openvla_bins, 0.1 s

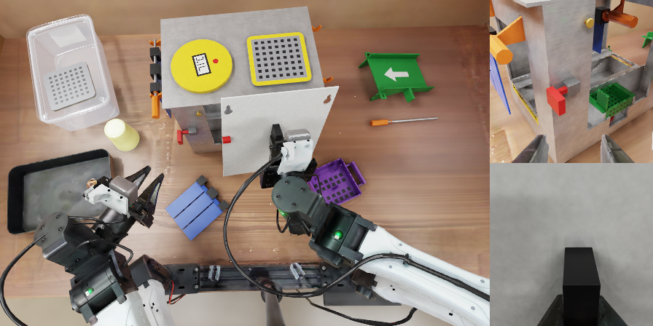R 66 -44 586, -20 -81 56, 98 -13 15, 14. L -186 26 572, 48 -77 42, 87 46 -15, 30. Camera 783, -1 -30 -96

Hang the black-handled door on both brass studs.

118 132 134 136 129 127 0 128 128 128 128 128 128 81
